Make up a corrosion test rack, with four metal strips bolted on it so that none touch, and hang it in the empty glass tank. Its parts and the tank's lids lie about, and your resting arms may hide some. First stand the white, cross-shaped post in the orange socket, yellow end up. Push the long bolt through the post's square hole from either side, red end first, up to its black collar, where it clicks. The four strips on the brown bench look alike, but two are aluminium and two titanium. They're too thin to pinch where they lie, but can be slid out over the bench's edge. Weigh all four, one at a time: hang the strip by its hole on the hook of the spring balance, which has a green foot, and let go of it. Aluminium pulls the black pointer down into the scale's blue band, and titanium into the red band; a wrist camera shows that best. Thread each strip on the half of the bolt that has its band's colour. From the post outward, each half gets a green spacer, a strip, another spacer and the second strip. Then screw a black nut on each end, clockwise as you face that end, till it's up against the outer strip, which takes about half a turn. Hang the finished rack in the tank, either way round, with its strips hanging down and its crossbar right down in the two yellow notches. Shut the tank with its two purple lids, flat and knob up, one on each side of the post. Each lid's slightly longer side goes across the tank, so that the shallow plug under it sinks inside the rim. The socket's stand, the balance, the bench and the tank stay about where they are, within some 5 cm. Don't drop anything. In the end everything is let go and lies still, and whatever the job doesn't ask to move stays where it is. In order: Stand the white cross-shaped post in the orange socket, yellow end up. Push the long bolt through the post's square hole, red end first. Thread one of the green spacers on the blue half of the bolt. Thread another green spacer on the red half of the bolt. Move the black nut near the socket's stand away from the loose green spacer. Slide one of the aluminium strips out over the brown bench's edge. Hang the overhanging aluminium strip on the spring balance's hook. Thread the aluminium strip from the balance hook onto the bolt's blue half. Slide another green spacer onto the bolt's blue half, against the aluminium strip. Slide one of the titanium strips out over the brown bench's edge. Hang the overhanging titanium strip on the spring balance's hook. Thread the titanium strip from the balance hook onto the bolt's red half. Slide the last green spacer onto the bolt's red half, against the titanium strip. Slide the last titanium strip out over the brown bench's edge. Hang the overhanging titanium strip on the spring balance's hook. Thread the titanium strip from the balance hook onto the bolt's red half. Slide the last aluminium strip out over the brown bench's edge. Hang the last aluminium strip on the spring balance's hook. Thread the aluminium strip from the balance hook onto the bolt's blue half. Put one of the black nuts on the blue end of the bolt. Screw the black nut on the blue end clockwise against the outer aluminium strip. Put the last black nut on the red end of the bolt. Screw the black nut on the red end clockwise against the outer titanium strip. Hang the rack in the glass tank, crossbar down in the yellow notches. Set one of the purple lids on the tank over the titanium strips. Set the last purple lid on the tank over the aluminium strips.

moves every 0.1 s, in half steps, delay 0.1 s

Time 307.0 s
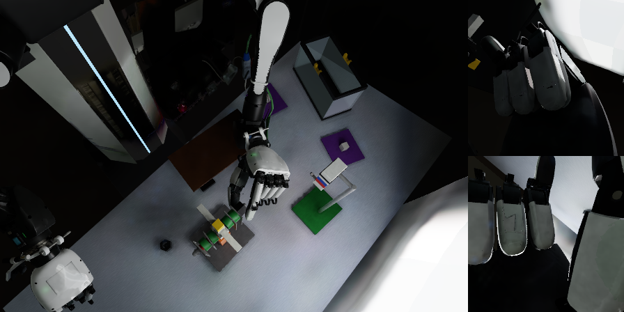C569 R408681243508599507440499580046 L505670280430504429548430448050

L500502500500500500506
L500502500500500500505
L500502500500500500505
L502500502500500500505
L504502504500500500505
L502502504523500521505
L502502502546502539505
L500494504553502547500
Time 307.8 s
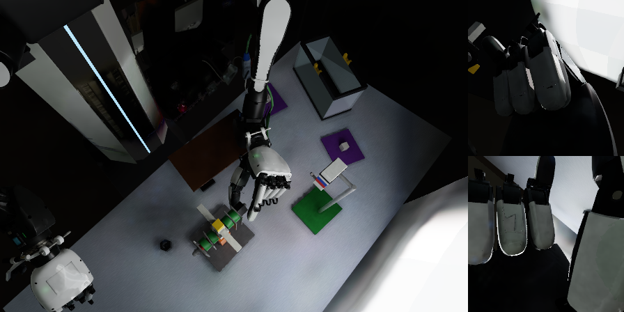C569 R408681243508599507440499580046 L505672281429506430554441441052

L502484504549500543500
L502488504548502541500
L500490504546502539500
L502492502542500538500
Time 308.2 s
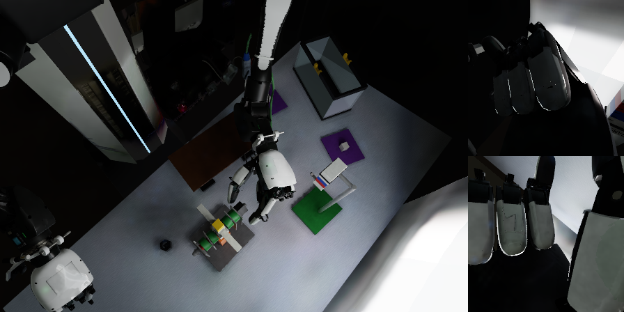C569 R408681243508599507440499580046 L506672281427507432566483427052

L500492502542502538500
L500492502536502534500
L500490500530502530500
L502492500523500523500
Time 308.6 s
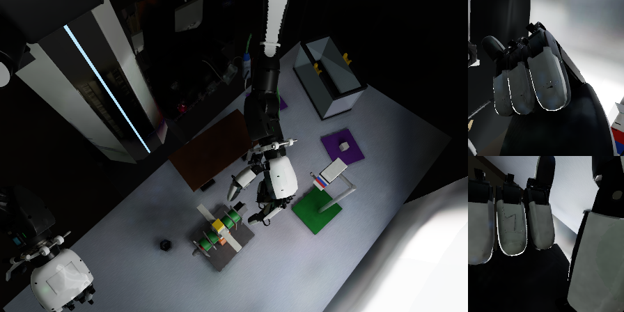C569 R408681243508599507440499580046 L505672281424509435565524428052

L504490496515500519500
L502490496507498512500
L502494496
L500496498
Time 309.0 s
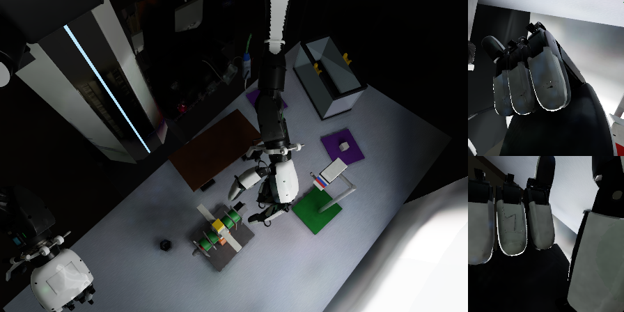C569 R408681243508599507440499580046 L506671281424508435563535430052

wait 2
L498498498
L494496496
L494498496500498500476
L496498498500498500476
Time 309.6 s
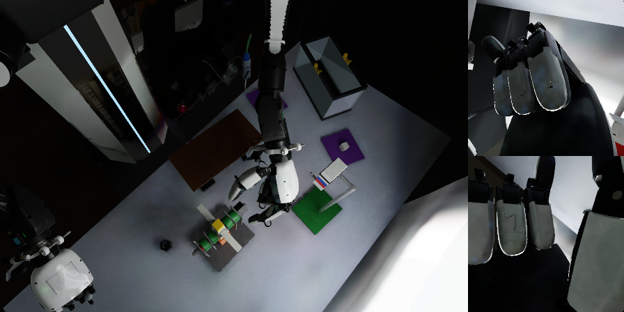C569 R408681243508599507440499580046 L506671281425508435563535431051

L496500500500500500484
L496498500500502500494
hold
hold
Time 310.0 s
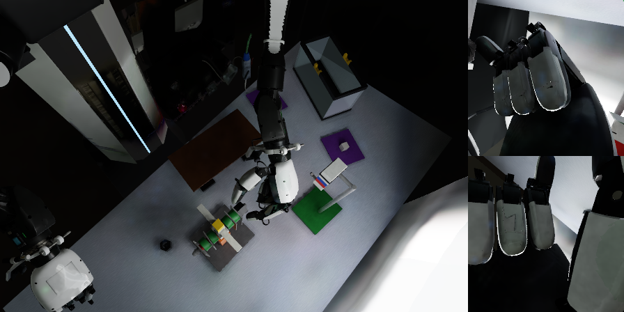C569 R408681243508599507440499580046 L506670281425508434564534431033

hold
L498500500500500500484
L500500500500500500484
L500500500500500500490
L500502500500500500491
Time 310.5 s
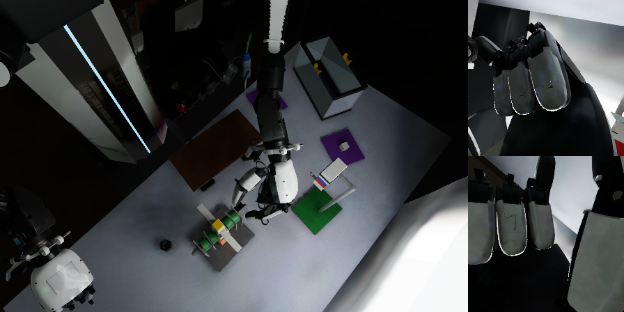C569 R408681243508599507440499580046 L505670281425508434564534431028

L500500500500500500491
L502502500496500494490
L502500500489500491490
L500502500483500485490
L500504502481500481490
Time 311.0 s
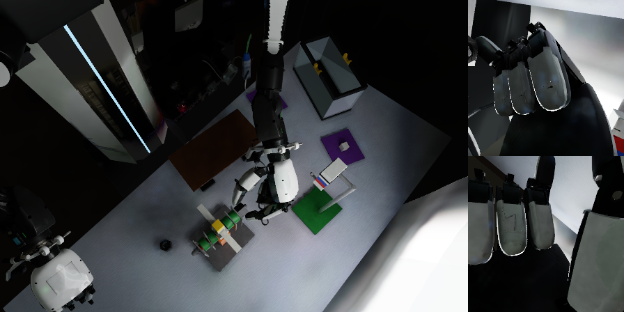C569 R408681243508599507440499580046 L505670280425507434565528429028

L498504502474500473490
L500502500470498472490
L500502500466498470490
L498502500464498468490
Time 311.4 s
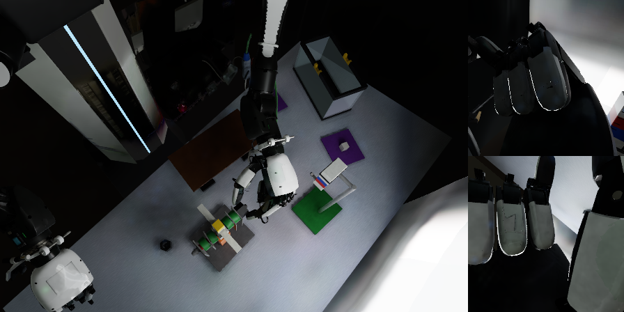C569 R408681243508599507440499580046 L505670281426508433567498426028

L498502500466498470490
L498502498471500476490
L498504498473500478490
L500504498473500478490
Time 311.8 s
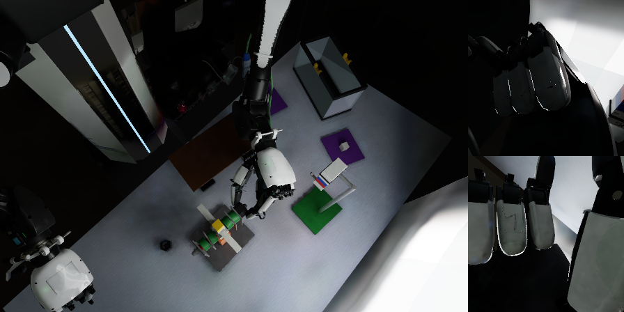C569 R408681243508599507440499580046 L505670281428508431564470430028

L498504498473500478490
L500502500473500476490
L500502500473500476490
L500504500473498478490
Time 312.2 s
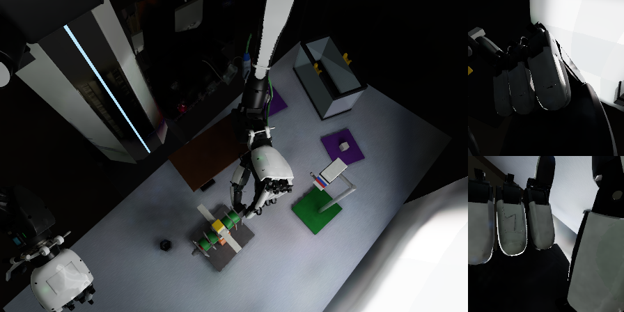C569 R408681243508599507440499580046 L505670281429507430558450436028

L500502498471498478490
L498502498471500476490
L500504498483500485534
L500504500494500496534
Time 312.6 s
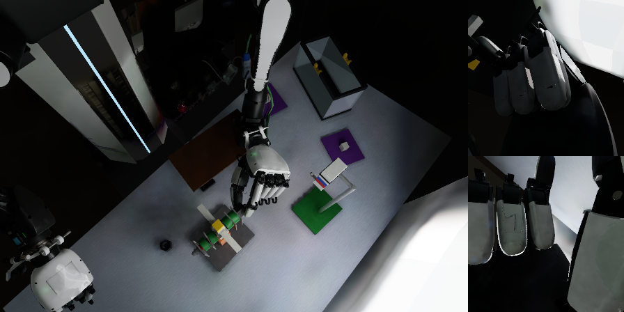C569 R408681243508599507440499580046 L505670281430506429549431447030

L498502500500500500525
L500502500500500500515
L498502500500500500510
L498502502500500500507
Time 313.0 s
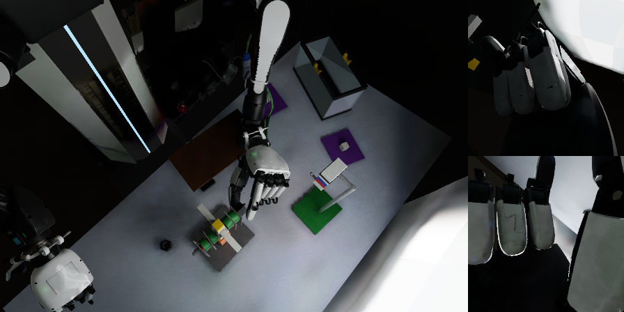C569 R408681243508599507440499580046 L505670280430505428548429448051

L498502500500502500506
L500502500500500500505
L500502500500500500505
L500500502500500500505
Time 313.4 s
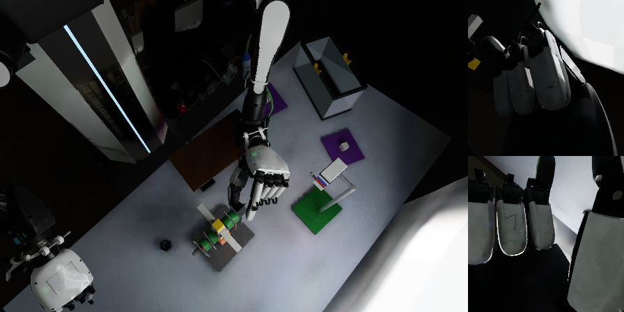C569 R408681243508599507440499580046 L505670280430505429548429448052

L504500504500500500505
L504500504527500524505
L502500502553500549500
L502490504561502555500
L502482504557502551500
